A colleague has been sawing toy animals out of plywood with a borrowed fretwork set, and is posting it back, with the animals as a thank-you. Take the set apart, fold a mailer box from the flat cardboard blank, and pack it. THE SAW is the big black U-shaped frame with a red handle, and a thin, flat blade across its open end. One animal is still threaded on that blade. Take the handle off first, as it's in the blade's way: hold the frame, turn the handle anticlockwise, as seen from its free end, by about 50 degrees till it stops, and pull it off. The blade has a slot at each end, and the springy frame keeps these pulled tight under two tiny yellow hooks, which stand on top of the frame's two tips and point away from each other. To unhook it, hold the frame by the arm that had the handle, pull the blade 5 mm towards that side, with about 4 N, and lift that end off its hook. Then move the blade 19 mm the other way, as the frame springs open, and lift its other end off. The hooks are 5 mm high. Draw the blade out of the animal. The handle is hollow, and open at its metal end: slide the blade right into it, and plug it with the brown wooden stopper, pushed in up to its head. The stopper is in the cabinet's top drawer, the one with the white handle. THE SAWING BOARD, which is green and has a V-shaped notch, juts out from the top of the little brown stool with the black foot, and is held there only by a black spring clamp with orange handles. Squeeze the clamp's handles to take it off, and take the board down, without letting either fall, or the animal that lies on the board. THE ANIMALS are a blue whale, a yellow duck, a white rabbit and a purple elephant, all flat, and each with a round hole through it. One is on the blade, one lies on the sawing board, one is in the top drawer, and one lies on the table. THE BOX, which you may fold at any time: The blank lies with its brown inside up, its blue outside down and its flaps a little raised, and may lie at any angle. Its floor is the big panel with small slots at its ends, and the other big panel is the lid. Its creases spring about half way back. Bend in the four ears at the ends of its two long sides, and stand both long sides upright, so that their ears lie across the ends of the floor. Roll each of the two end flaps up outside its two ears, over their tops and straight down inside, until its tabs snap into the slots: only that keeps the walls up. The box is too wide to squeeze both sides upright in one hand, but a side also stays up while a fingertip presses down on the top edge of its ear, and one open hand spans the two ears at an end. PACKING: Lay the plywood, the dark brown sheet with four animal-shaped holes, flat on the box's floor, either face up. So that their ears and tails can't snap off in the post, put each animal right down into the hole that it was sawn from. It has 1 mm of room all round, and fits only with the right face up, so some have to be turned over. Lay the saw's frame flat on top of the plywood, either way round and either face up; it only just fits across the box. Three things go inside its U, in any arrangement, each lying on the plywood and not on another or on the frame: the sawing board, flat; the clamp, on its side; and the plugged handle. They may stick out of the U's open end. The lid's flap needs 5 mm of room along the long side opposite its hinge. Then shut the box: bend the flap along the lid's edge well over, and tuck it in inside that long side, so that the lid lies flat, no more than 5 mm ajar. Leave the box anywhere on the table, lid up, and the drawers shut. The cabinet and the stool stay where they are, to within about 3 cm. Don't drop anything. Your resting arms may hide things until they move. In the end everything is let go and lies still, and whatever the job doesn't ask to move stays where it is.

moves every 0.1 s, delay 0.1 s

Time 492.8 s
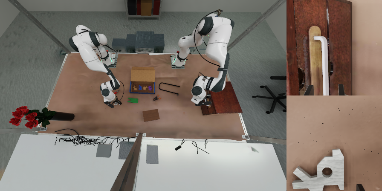C572 R414765310499600500414499552089e382627400 L654717307564576502424565498035e627610410

R502518489
R502516489
R502514489
R502513489
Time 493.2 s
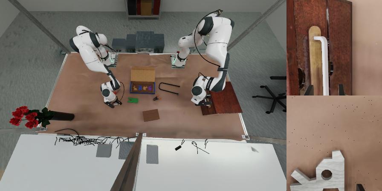C572 R414766310499600500414499552089e383629399 L654717307564576502424565498035e627610410

R502512490
R502511490
R501508493
R502504495
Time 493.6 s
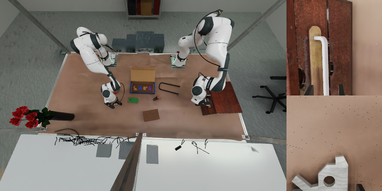C572 R414769308499600500413499550089e383631398 L654717307564576502424565498035e627610410

R502500499
R503497501
R503496503
R501496504
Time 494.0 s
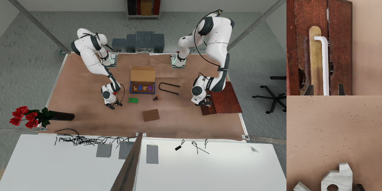C572 R415770306500600500413500550089e383633397 L654717307564576502424565498035e627610410

R500497504
R499497504
R498497504
R498497504
R499497504
R499497504
R499497504
R499497504
R499498504
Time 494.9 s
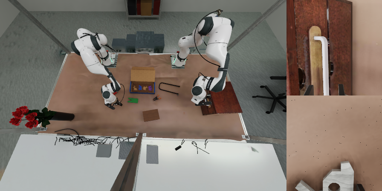C572 R415770307500600500413500550089e382632397 L654717307564576502424565498035e627610410

R499499503
hold
hold
hold
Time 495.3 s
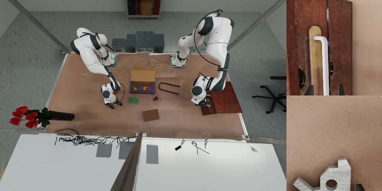C572 R415769308500600500413500550089e382632397 L654717307564576502424565498035e627610410

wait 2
R501501498
R502502498
R502502498
R502502498
R502502498
R502502498
R502502498500501500460
R502502498500501500460
R502502498500501500460
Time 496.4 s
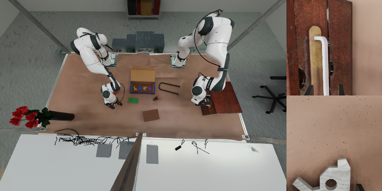C572 R415769308500600500413500550073e382631397 L654717307564576502424565498035e627610410

R502502498500501500460
R502503498500501500460
R502503498500500500460
R502503498
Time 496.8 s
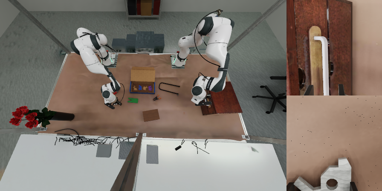C572 R415769308500600500413500550073e382631397 L654717307564576502424565498035e627610410

R501503498
R501502498
R500502499
R500492499
R500482499
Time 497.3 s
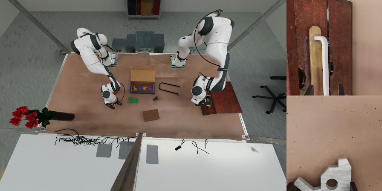C572 R415769307500600500413500550073e382632397 L654717307564576502424565498035e627610410

R500473500
R499464501
R498468504
R497474506
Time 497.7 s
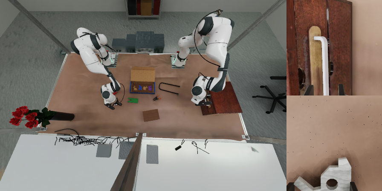C572 R416766305500600500414500550073e383631398 L654717307564576502424565498035e627610410

R496481508
R496488509
R496490509
R496491509
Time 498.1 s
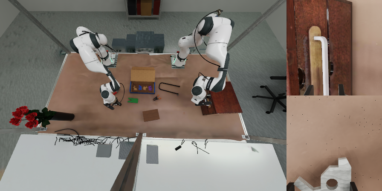C572 R416762305500600500414500550073e382629399 L654717307564576502424565498035e627610410

R496491509
R496491508
R497493506
R498496504
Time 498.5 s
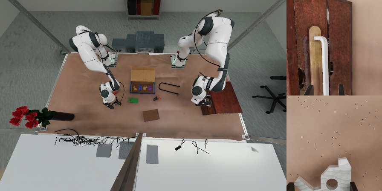C572 R415760307500600500414500550073e382628400 L654717307564576502424565498035e627610410

hold
R499502499
R500504497
R500503496
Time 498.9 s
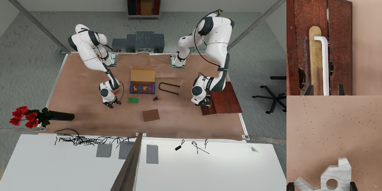C572 R415759308499600500413499550073e382626401 L654717307564576502424565498035e627610410

R500503496
R500503496
R500503496
R501503496
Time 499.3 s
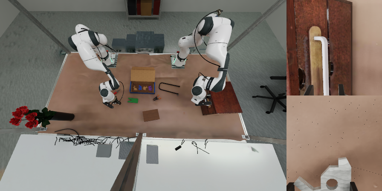C572 R415759308499600501413499550073e382626401 L654717307564576502424565498035e627610410

R501503496
R502503497
R502503497
R502503496
R502502496
R502501497
R501500498
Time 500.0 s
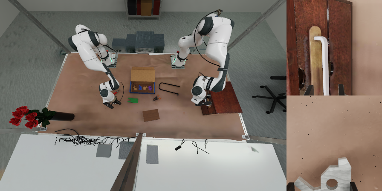C572 R415760307500600500413499550073e382627401 L654717307564576502424565498035e627610410

hold
hold
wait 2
R505495509500492500490
R510491516500485500490
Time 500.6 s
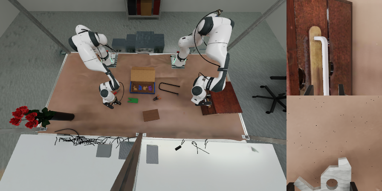C572 R415760307500600500413500548073e382627401 L654717307564576502424565498035e627610410

R514487524500478500490
R515483530500475500490
R512479534500474501490
R508476536500474502490
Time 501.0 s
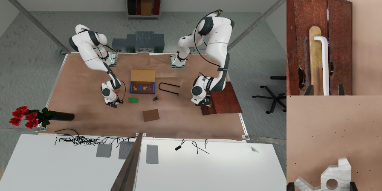C572 R421759311502600501405502530073e382626402 L654717307564576502424565498035e627610410

R505475536499473502490
R504475537499473503490
R503476537499473503490
R503477537498473503490
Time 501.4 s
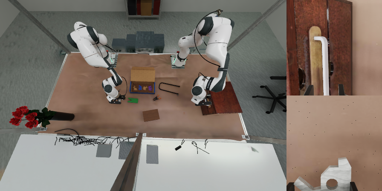C572 R427755318503600502400503504073e382621406 L654717307564576502424565498035e627610410

R503478537498472503490
R503478536498472503490
R503478535498472503490
R503478535498473503490
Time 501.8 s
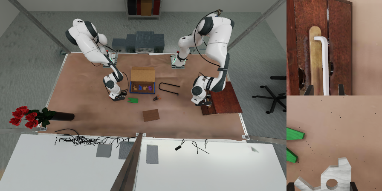C572 R433750327503600502404503473073e381616411 L654717307564576502424565498035e627610410

R502479535498473503490
R501481535498473503490
R501483535498472504490
R500485534498472504490
